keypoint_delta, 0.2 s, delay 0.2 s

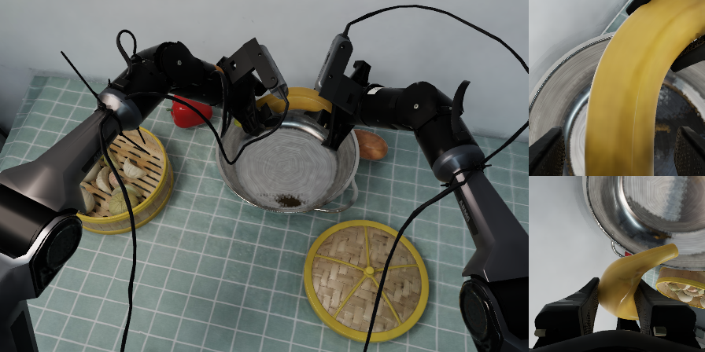R 89 590 479, -54 63 56, -38 41 -83, 36. L 6 588 476, 62 72 31, 39 7 -92, 59. Camera 793, 0 87 50, 100 0 0

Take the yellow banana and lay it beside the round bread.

R498499499494507486505493512 L454464475501500496499498505
